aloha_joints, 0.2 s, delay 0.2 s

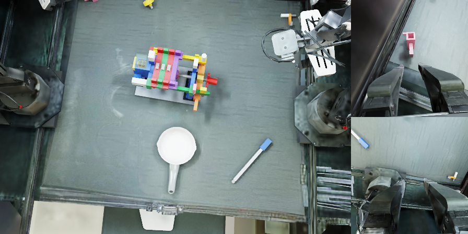R joints -26 -37 27 2 91 -40, 78 -295 270, 5 14 -99, 97 25 8, 32. L joints 99 6 41 -64 49 122, 353 382 65, 28 -65 -70, -92 -40 1, 24. Camera -272 -11 1031, 23 1 -97, 7 -100 0
[1.735, 0.112, 0.717, -1.110, 0.858, 2.130, 0.37, -0.461, -0.644, 0.468, 0.030, 1.591, -0.693, 0.50]

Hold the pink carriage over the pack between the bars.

[1.731, 0.108, 0.718, -1.112, 0.863, 2.135, 0.37, -0.464, -0.614, 0.466, 0.023, 1.583, -0.685, 0.51]
